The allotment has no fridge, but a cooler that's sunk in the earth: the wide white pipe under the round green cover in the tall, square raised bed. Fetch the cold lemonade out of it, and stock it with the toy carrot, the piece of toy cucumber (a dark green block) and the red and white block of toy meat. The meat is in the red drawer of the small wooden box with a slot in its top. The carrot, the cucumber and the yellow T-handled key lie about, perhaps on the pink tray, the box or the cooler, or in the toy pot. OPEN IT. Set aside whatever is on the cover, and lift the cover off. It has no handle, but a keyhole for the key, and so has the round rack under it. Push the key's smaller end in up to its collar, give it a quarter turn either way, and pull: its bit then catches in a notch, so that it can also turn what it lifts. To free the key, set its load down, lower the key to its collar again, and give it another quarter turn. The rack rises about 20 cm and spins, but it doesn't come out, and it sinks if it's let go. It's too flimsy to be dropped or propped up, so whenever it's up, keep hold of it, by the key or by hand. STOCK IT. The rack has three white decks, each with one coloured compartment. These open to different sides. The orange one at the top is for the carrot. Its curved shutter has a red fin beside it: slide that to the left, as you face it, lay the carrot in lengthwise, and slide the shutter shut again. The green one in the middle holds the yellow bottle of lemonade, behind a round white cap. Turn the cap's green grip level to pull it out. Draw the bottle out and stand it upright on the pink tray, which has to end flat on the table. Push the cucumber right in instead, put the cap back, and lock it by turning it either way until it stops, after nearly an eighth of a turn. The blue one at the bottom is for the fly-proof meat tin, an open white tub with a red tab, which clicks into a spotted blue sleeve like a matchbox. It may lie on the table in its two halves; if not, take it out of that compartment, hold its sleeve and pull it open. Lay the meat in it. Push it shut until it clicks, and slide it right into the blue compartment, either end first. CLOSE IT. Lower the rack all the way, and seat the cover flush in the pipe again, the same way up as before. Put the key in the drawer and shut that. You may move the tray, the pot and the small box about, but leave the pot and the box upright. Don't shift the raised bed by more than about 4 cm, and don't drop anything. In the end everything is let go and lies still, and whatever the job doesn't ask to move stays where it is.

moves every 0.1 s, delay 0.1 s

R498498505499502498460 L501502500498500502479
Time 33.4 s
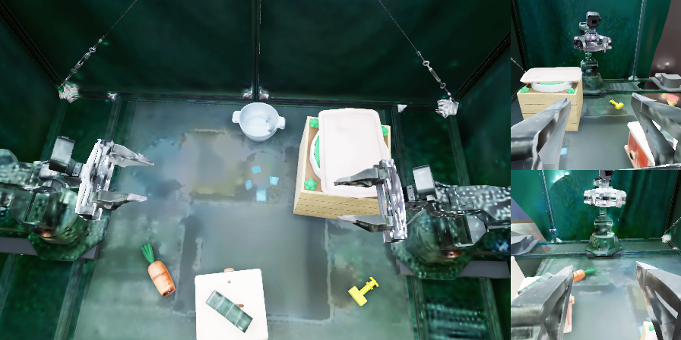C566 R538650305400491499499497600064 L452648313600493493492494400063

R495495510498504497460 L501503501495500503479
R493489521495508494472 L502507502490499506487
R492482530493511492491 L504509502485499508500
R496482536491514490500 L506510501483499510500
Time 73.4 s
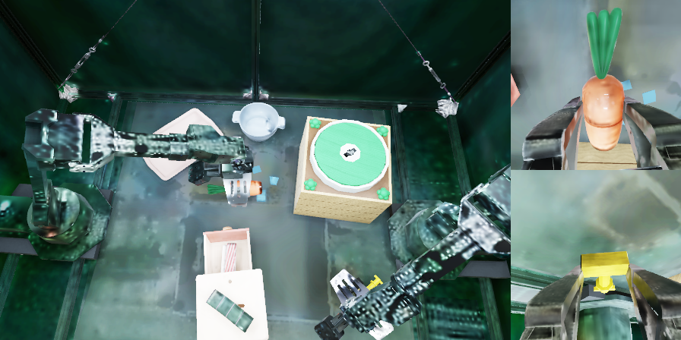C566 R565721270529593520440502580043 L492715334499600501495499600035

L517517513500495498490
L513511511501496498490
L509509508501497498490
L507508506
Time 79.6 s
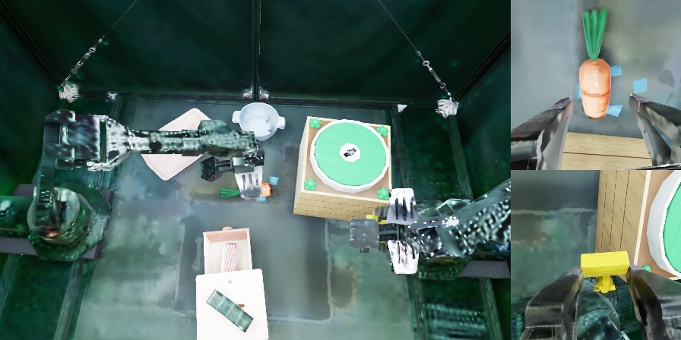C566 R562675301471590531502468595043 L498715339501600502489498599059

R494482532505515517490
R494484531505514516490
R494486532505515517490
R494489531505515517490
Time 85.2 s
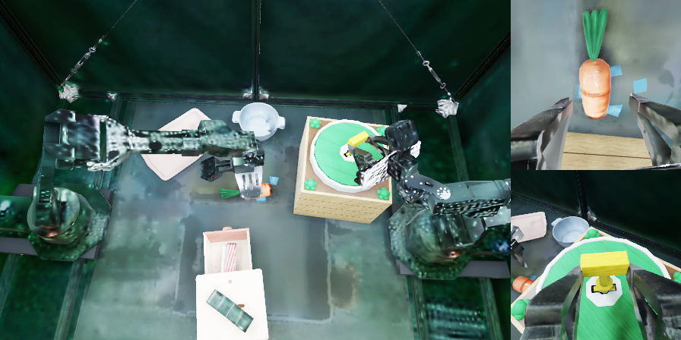C566 R557669346449534579585503553043 L498715339501600502489498599059

R499505500
R499504500
R499504500
R499503500
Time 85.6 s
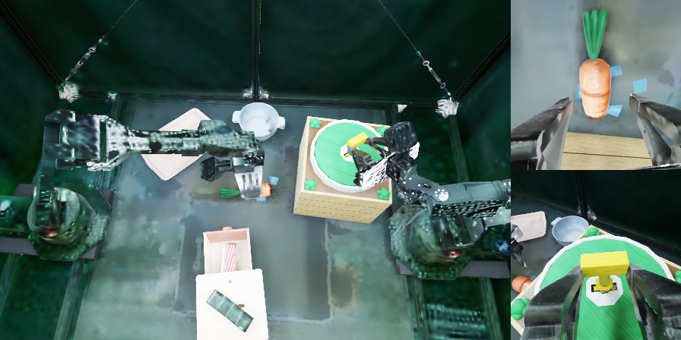C566 R557670346449534579584503553043 L498715339501600502489498599059

hold
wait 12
R500501500
R500502499
R501505499
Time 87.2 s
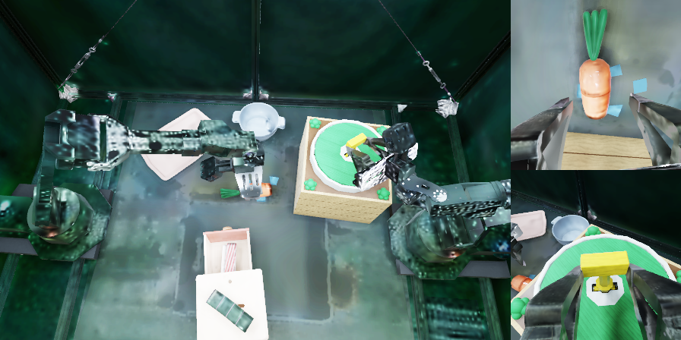C566 R557671346449534579584502554043 L498715339501600502489498599059

R501506499
R501506499
R500504499
R499503498
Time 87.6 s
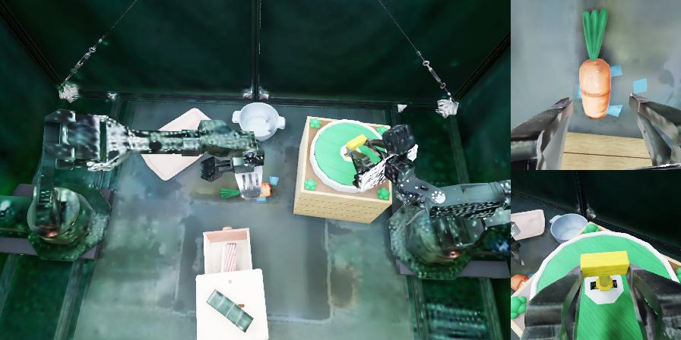C566 R557672346449534579585502553043 L498715339501600502489498599059

R500502499
R499502498
hold
R499501499500499500521
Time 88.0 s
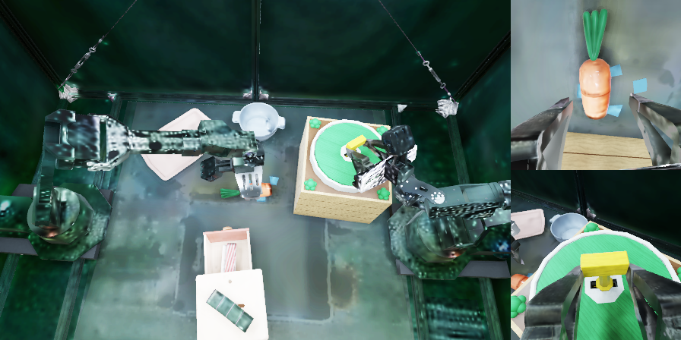C566 R557673346449534579585502553043 L498715339501600502489498599059

R500500499500500500521
R500500499500500500518
hold
hold
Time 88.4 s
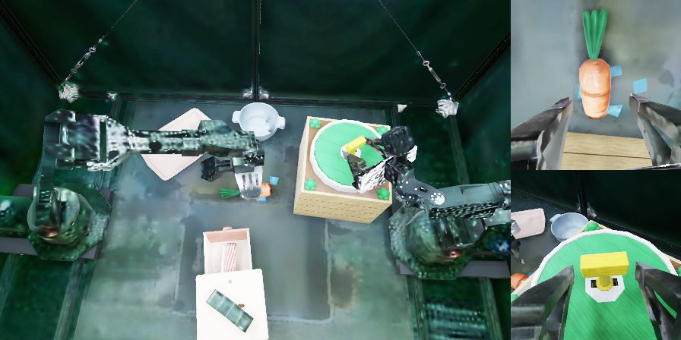C566 R557673345449534579584502554062 L498715339501600502489498599059

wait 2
R500500500499501498500
R500498501498502495500
R500495501495504490500
R500491501492506487500
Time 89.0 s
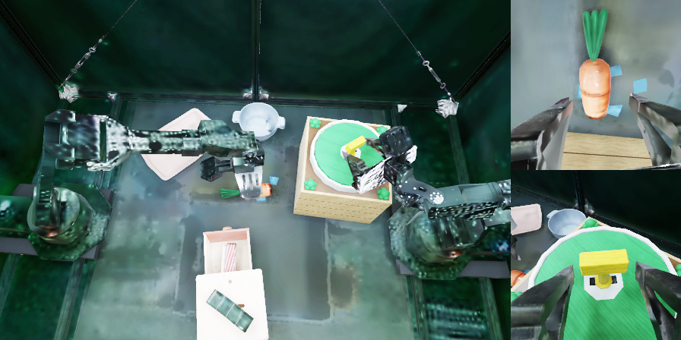C566 R558673345451538579585499553063 L498715339501600502489498599059

R500491502489509486500
R500491502487510486500
R500492501485509486500
R501492501485509487500
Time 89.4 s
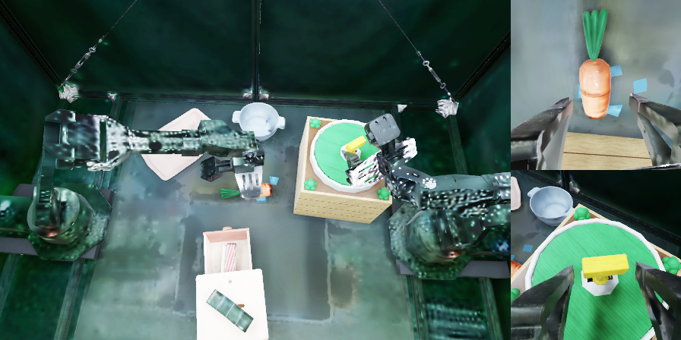C566 R558671345467556576588489547063 L498715339501600502489498599059

R501494500483508488500
R500493500483507488500
R500494500481506490500
R500495500481505490500
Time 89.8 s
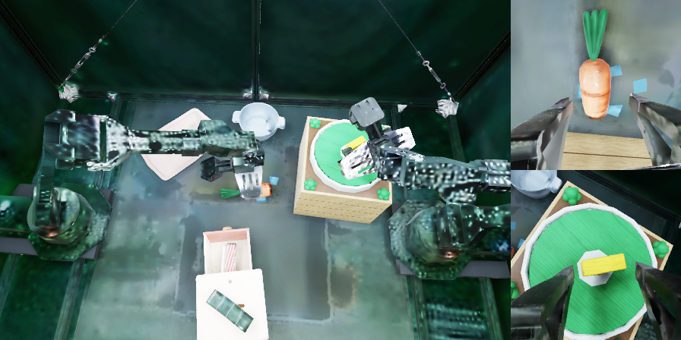C566 R558670344484575565589482542063 L498715339501600502489498599059

R499495500480504492500
R499495500480503493500
R499496499479502495500
R499497499478501496500
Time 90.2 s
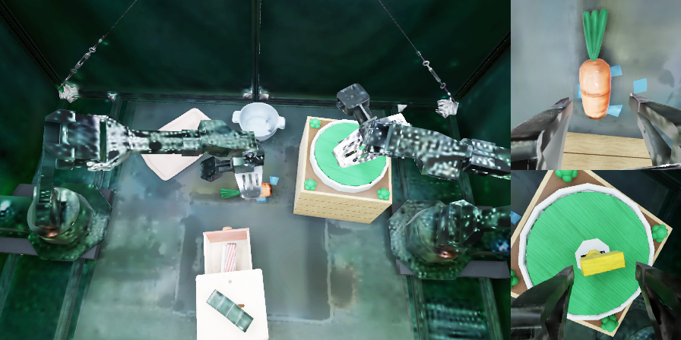C566 R558670344497589545588481544063 L498715339501600502489498599059

R498496499478500498500
R497497499478499499500
R497497499479498501500
R498497499479498502500
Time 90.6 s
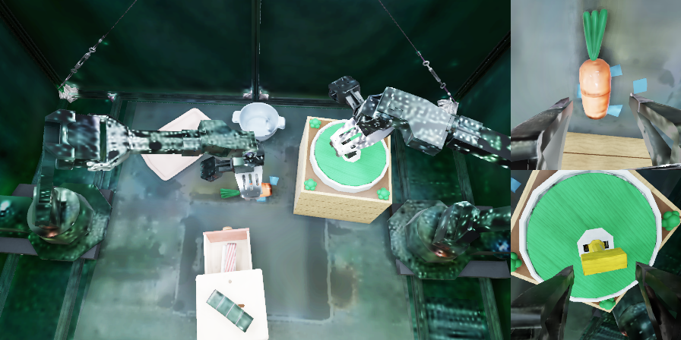C566 R558671344502598519587489549063 L498715339501600502489498599059

R498496499484498502500
R498495499489499503500
R497494500495499503500
R497494500498500503500
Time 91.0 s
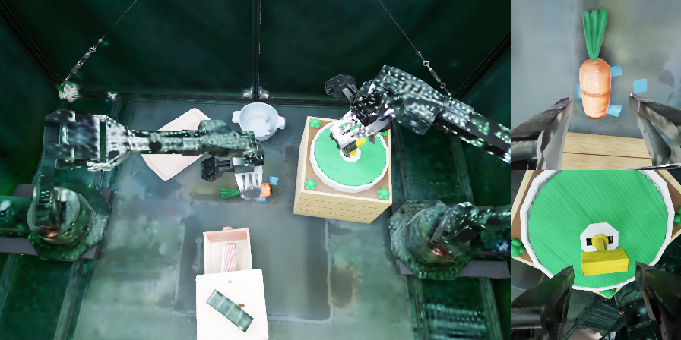C566 R558672343501600500586499552063 L498715339501600502489498599059

R498494501500500503500
R498494501500500503500
R499494501500500503500
R499494501
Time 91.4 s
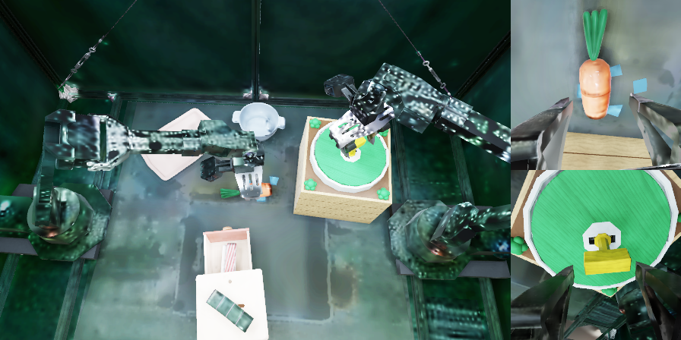C566 R558671343501600499585500552063 L498715339501600502489498599059

R499495501
R499497500
hold
hold
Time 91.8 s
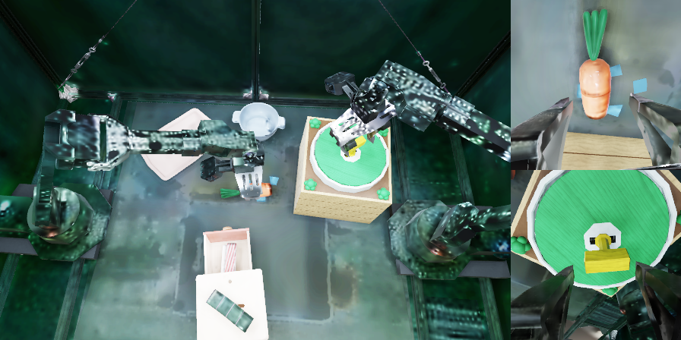C566 R558670344499600499585501552063 L498715339501600502489498599059

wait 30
R501501501
R501503502
R500506503
R500508504
R502509503500500499500
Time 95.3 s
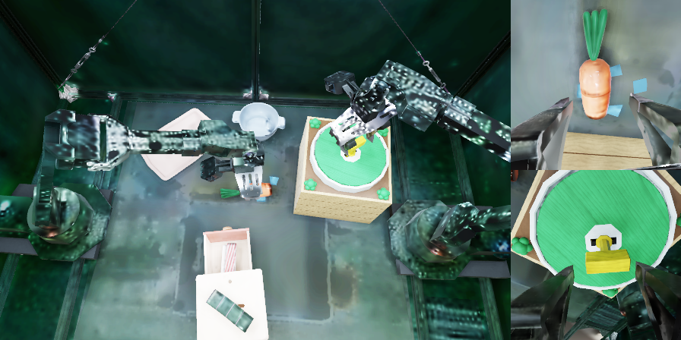C566 R557670344497600500585502552063 L498715339501600502489498599059

R502511502
R502512501
R502512500
R502510500
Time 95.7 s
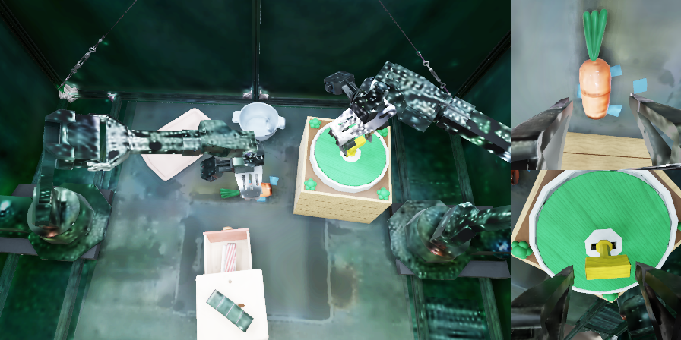C566 R557672345497600501585502553063 L498715339501600502489498599059

R503509500
R503507500
R503507500
R502506500
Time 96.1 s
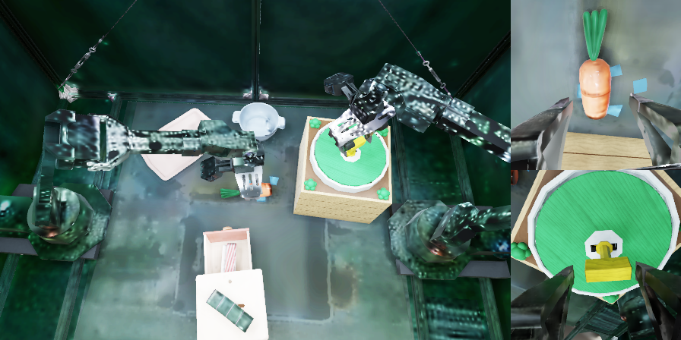C566 R557672345497600501585502553063 L498715339501600502489498599059

R503507500
R502505500
R501503501499500499460
R500501500499499500460
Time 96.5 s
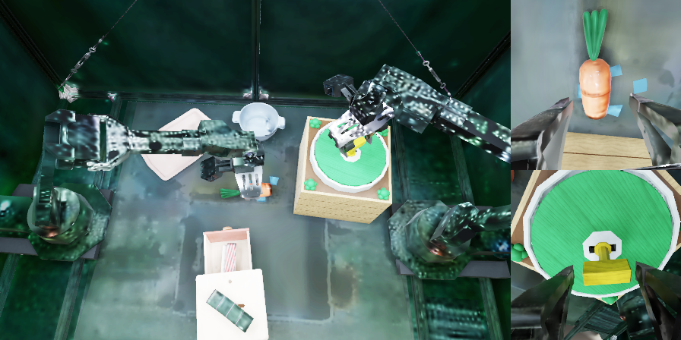C566 R557674345498600500585502552056 L498715339501600502489498599059

R500500500500500500460
R500500500500500500460
R500501500500500500460
R500500499500500500460
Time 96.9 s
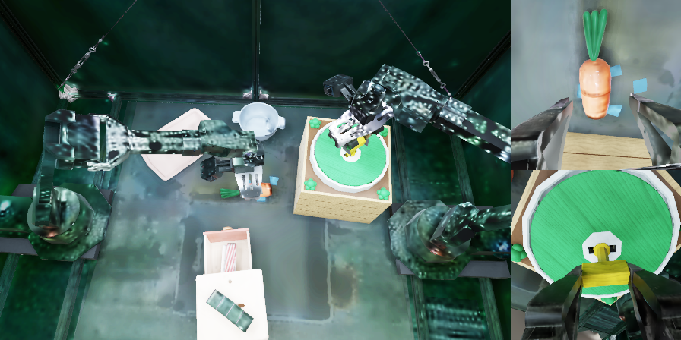C566 R557674345498600499585502553043 L498715339501600502489498599059

R500500499500490500490
R500500500500479500490
R500500500500466500490
R500500500500459500490
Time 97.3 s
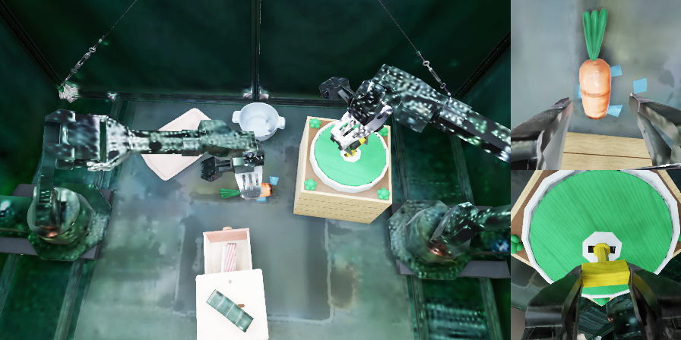C566 R557674345498600499574502567043 L498715339501600502489498599059

R500500500500455500490
R500500500500454500490
R500500500500454500490
R500500499500454500490
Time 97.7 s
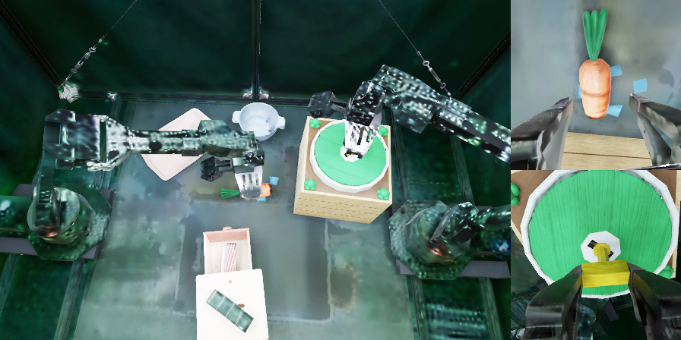C566 R557674345498600497526503597043 L498715339501600502489498599059

R501500500501454500490
R500500499501454500490
R501500500501461500490
R500501500500468500490
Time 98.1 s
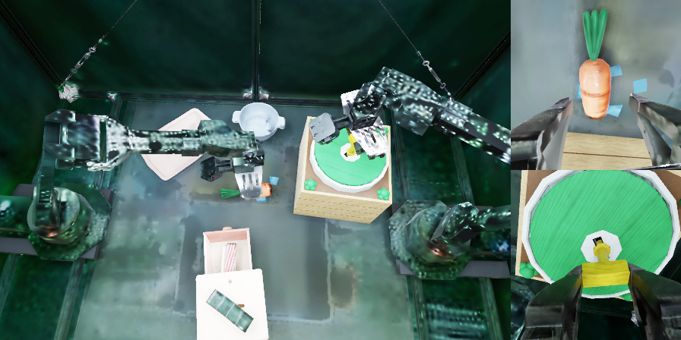C566 R557674345500600497468503595043 L498715339501600502489498599059

R500499500500482500490
R500500501500493500490
hold
hold
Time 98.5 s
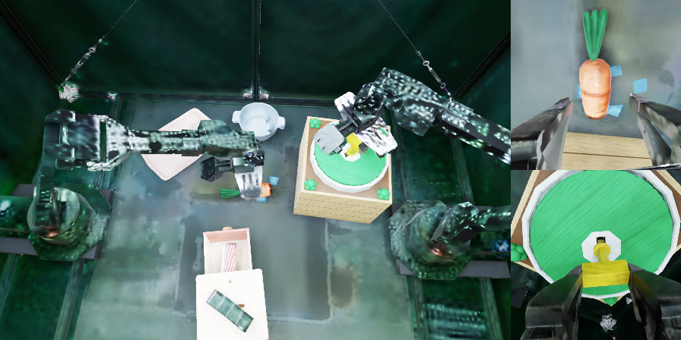C566 R557674345500600497448503586043 L498715339501600502489498599059

hold
hold
hold
hold
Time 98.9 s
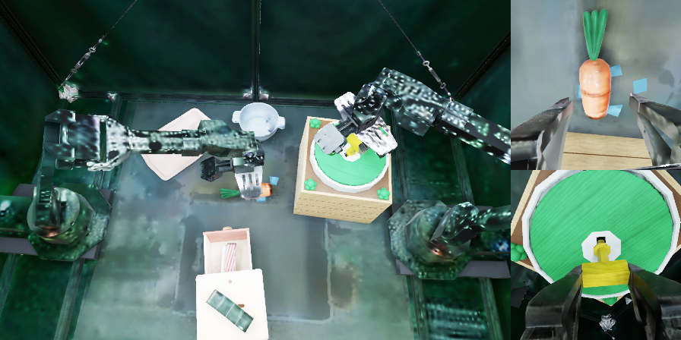C566 R557674345500600497448503585043 L498715339501600502489498599059

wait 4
R500497501
R500496500
R500489500
R500484500
R500476500
R500472500
R500467490501497501490
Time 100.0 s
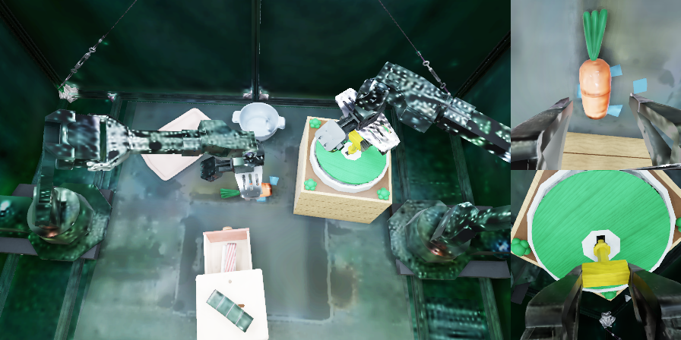C566 R557670345500600496448504585043 L498715339501600502489498599059

R500465482501495501490
R500467469500492501490
R499470461501489502490
R499474458501488502490
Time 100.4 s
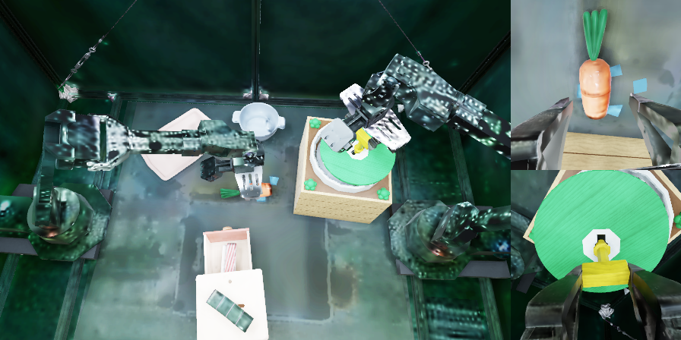C566 R558661340502600496443505582043 L498715339501600502489498599059

R500478457501488502490
R501481456500488502490
R501483455500487502490
R502487469500491502490
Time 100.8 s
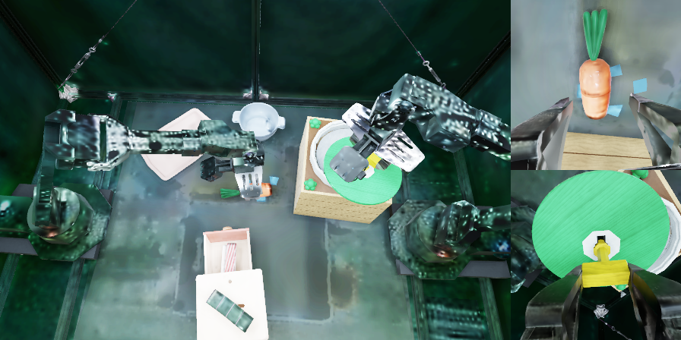C566 R557656326503600497432504573043 L498715339501600502489498599059

R502491468500490502490
R504494464500489502490
R504496457500486501490
R506504455499484500490
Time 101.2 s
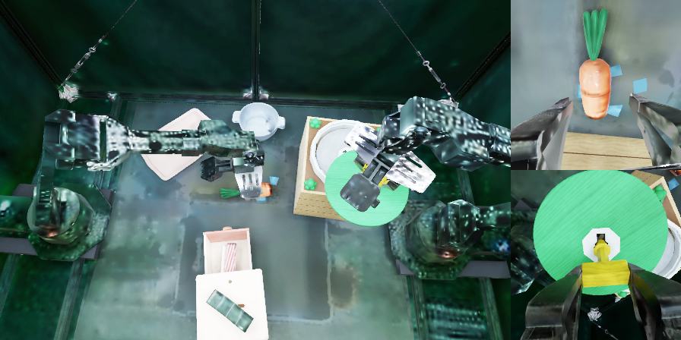C566 R557654315502600497424503565043 L498715339501600502489498599059

R507511457499483500490
R507512462499485501490
R508518465499485500490
R509524468499485500490
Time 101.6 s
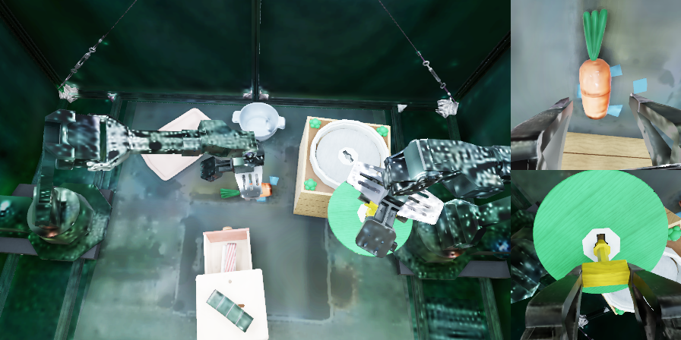C566 R558658301503600497413504549043 L498715339501600502489498599059

R509527470499485500490
R508530473499486500490
R509533476499486500490
R508535478499487500490
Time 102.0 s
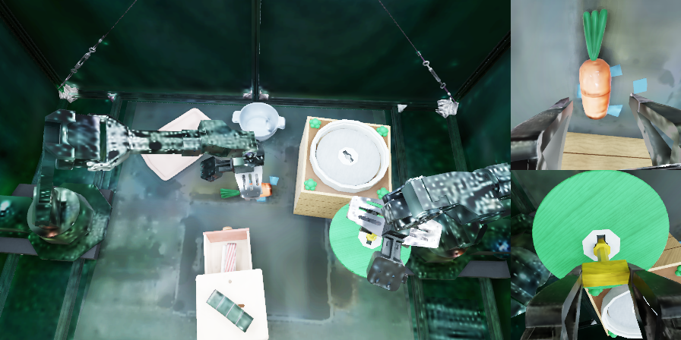C566 R560669292504600498406504534043 L498715339501600502489498599059

R507522485500490500490
R506523488500491500490
R507530488499490500490
R508536487499489500490
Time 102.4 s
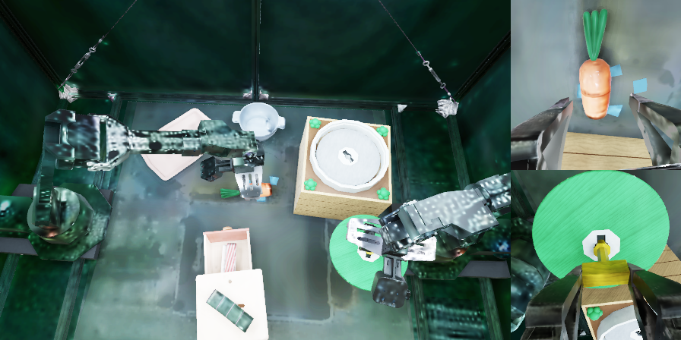C566 R561679288504600498403504523043 L498715338501600502489498599059

R506524489499492500490
R506526491500492500490
R507532491500491500490
R508539491500489499490
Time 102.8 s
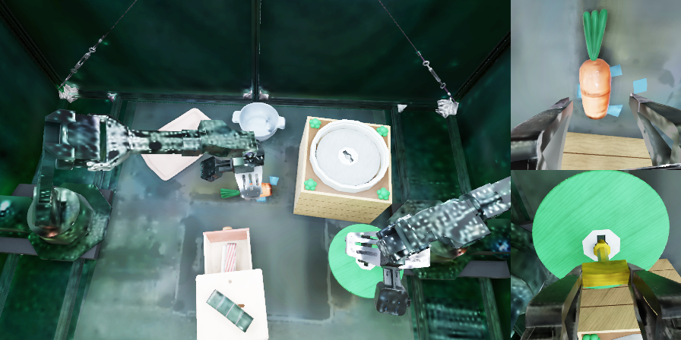C566 R563690285503600498401504514043 L498715338501600502489498599059

R506527493500492499490
R506528494500493499490
R507532495500493499490
R507535495500493499490
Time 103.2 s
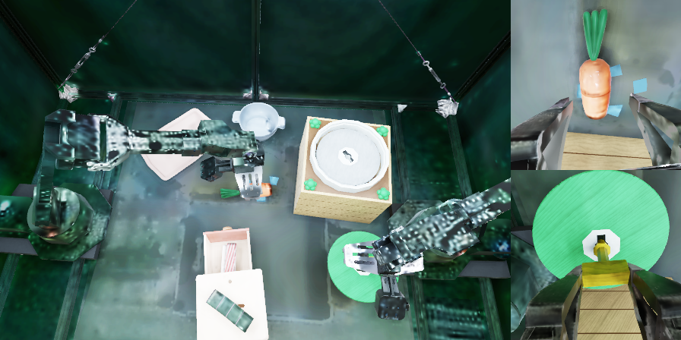C566 R564701284504600498400504505043 L498715338501600502489498599059

R505523496500495500490
R504520496500496500490
R504518496500496499490
R504518496500497499490
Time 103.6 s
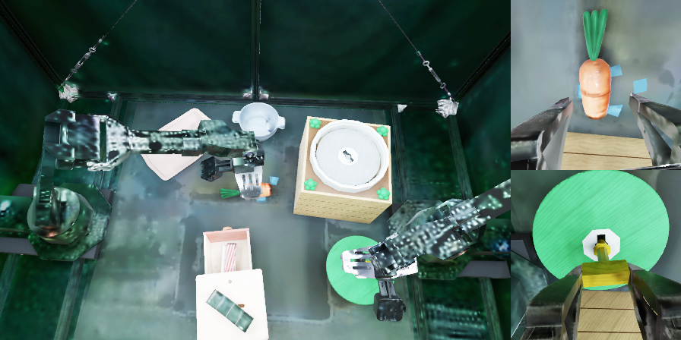C566 R565710283504600498400504501043 L498715338501600502489498599059

R504514497
R503511496
R503509497
R502508497
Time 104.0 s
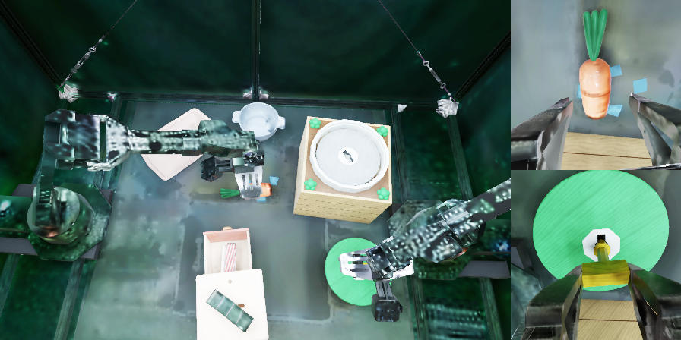C566 R565715283504600498400504500043 L498715338501600502489498599059

R503508497
R503509497
R503507498
R504505498
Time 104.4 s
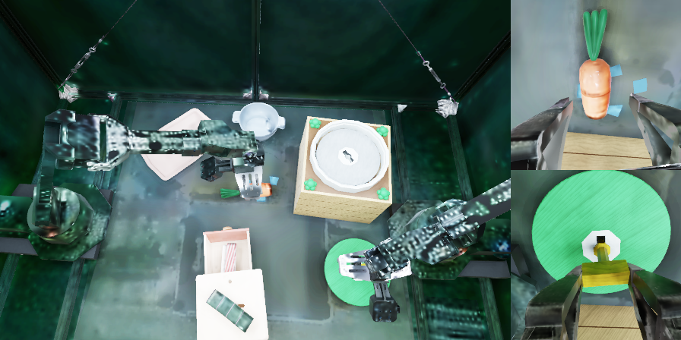C566 R565718283504600498400504500043 L498715338501600502489498599059

R503504497
R504503498
R503502497
R503502498
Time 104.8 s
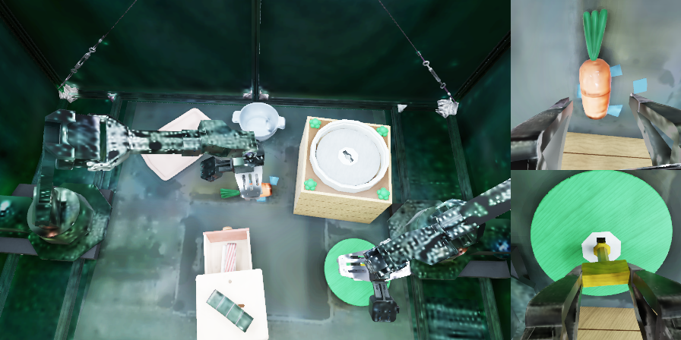C566 R565719283504600498400504500043 L498715338501600502489498599059

R504502498
R503502497500509499490
R503502497500519499490
R504502498501532499490
R504502498501541498490
R504502498501545498490
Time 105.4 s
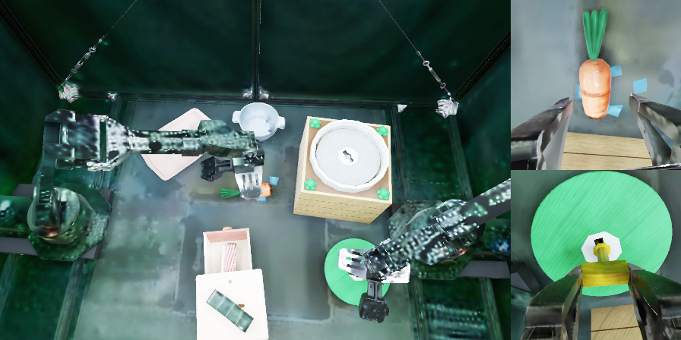C566 R565719283502600497404503529043 L498715338501600502489498599059

R504502499501545498490
R504502498501546498490
R504502498500546498490
R504502498500546498490
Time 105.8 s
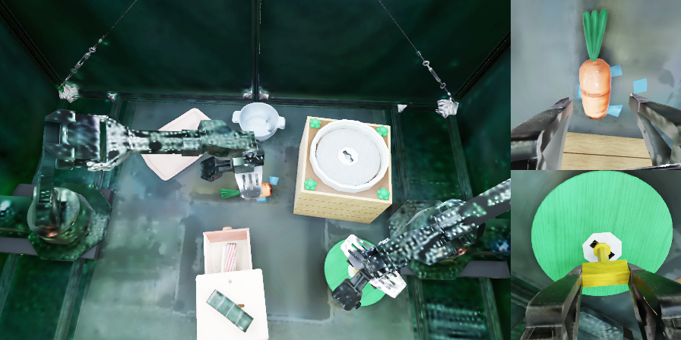C566 R565719283500600497437502577043 L498715338501600502489498599059

R504502497501546498490
R505502496500540497490
R505502496500533497490
R506502496500518498490
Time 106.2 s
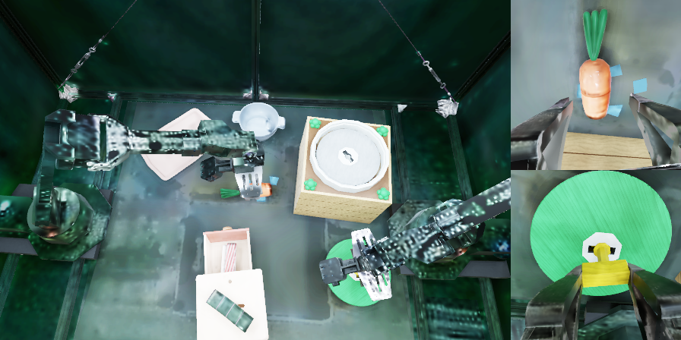C566 R565719284499600498486502599043 L498715338501600502489498599059

R506502496500507498490
R505502496
R505502496
R505501496
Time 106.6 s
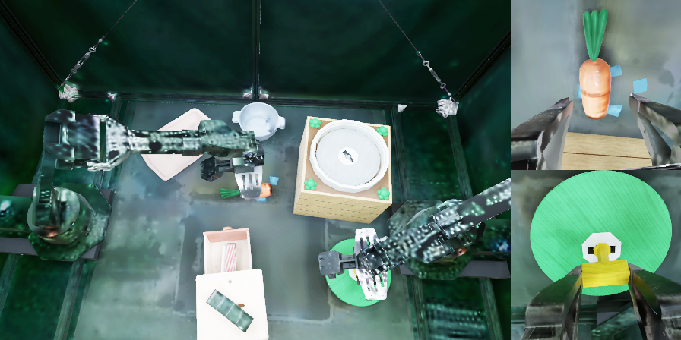C566 R565719284499600498498502600043 L498715338501600502489498599059

R505501496
R506502496
R505502496
R505501496
R505501496
R505502496
R505502496
R506502496
R505501496
R506502496
R505501496
R504501496
R503501497500501499490
R503500498500502499490
R501499499500503500490
R501497500
R501495500500502500490
R501494499
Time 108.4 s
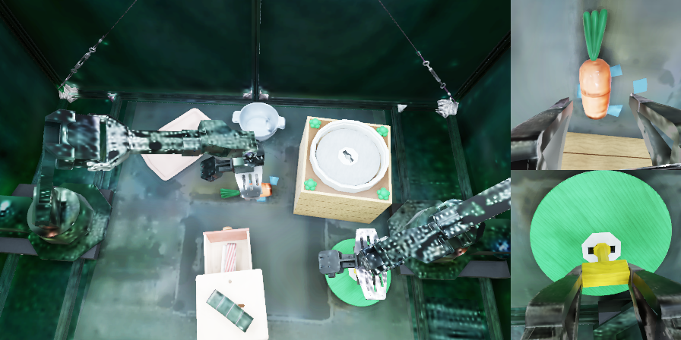C566 R566719284500600499500501600043 L498715338501600502489498599059

R500492499
R499490498
R498489497
R497488497
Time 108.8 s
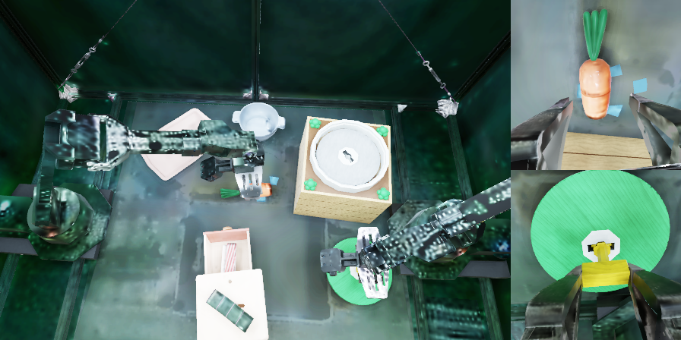C566 R567717284501600499500501600043 L498715338501600502489498599059

R497487497
R497482497
R497478496
R495468501
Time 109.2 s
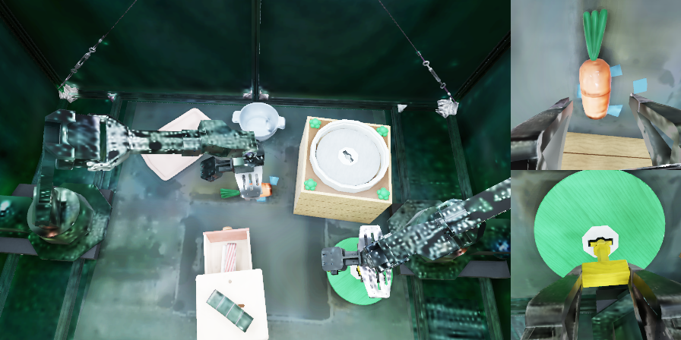C566 R567714285501600499501501600043 L498715338501600502489498599059

R494461506499498501490
R494450516499495501490
R493444522499494501490
R493440528499493502490
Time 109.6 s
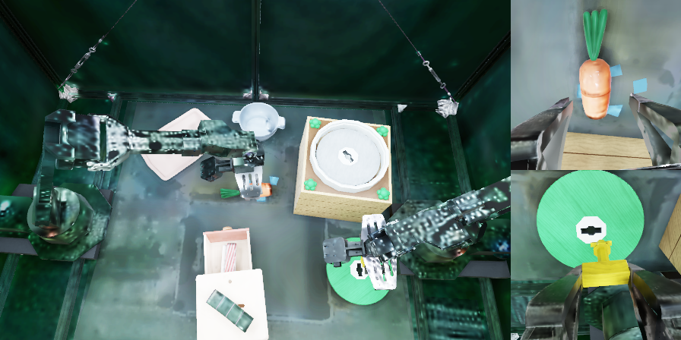C566 R566701289501600499496501600043 L498715338501600502489498599059

R492439532499492502490
R492441537499491501490
R492443539500491501490
R491448543500490501490
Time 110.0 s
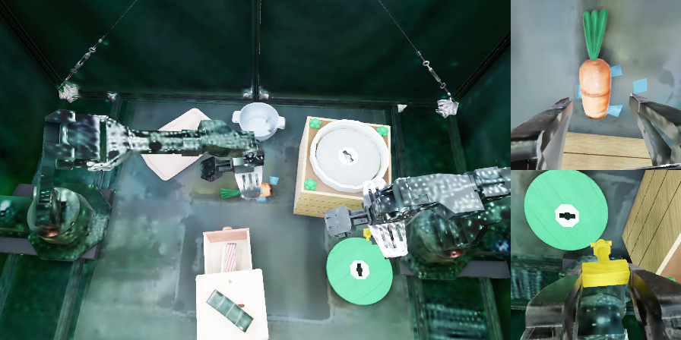C566 R563682301501600498485502599043 L498715338501600502489498599059

R491452547500488501490
R490465545499489501490
R491476542499491501490
R491482538499491501490
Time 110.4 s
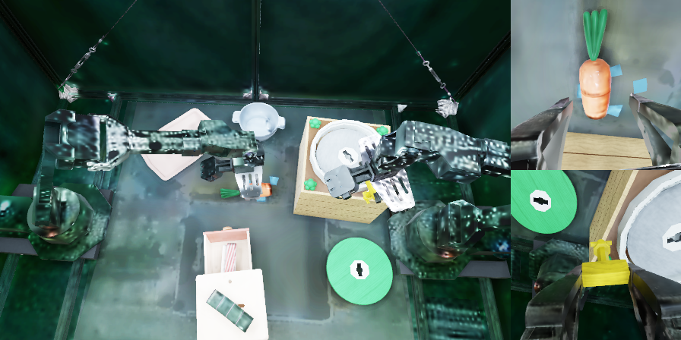C566 R561668320501600497469503595043 L498715338501600502489498599059

R494487524500494501490
R494495524500494501490
R492500527500491501490
R492502533500492501490
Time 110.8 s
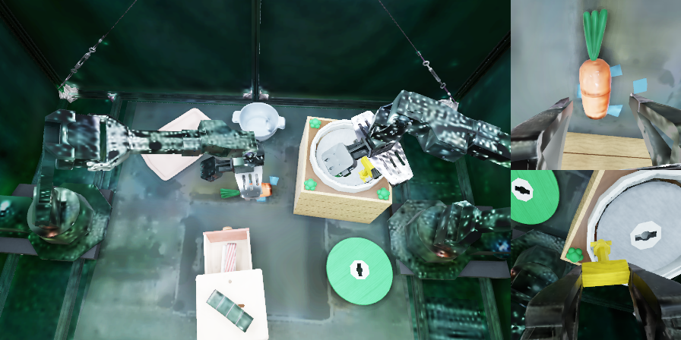C566 R560666329501600497461504592043 L498715338501600502489498599059

R493501525500494501490
R494502519500495501490
R493503515500495502490
R494503514500496502490
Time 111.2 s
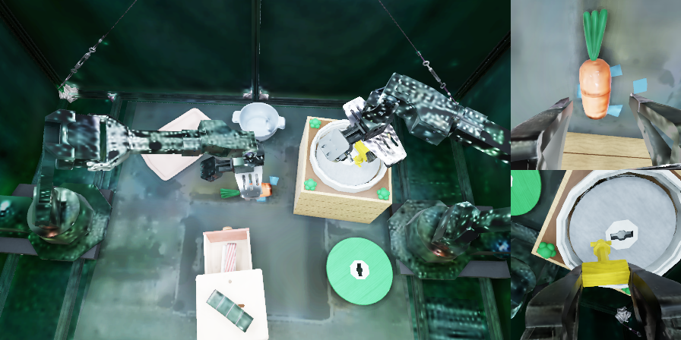C566 R559669338502600496454504589043 L498715338501600502489498599059

R494502511500497501490
R495501508500497501490
R495500506500497501490
R496499505
